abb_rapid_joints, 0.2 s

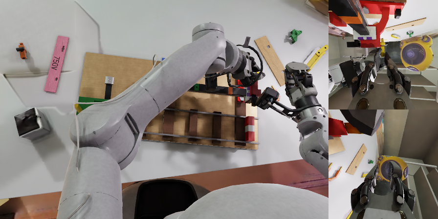R joints -97 -31 65 -119 -130 4 34, 446 -283 186, 96 7 -25, 25 1 97, 29. L joints 31 -89 -27 -60 -128 41 31, 439 -188 155, 1 -78 -62, 100 -1 3, 7. Camera 155 195 868, 23 -14 -96, -3 -99 14
T_ROB_R: MoveAbsJ [-96.6,-30.6,65.2,-119.4,-130.5,4.1,34.1], vmax, fine, tool0;
T_ROB_R: g_MoveTo 28.9;
T_ROB_L: MoveAbsJ [30.6,-89.5,-26.5,-59.6,-128.4,40.5,31.5], vmax, fine, tool0;
T_ROB_L: g_MoveTo 7.2;

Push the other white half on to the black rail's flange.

T_ROB_R: g_MoveTo 29.1;
T_ROB_L: MoveAbsJ [30.7,-89.6,-26.2,-59.2,-128.0,40.6,31.1], vmax, fine, tool0;
T_ROB_L: g_MoveTo 0.0;
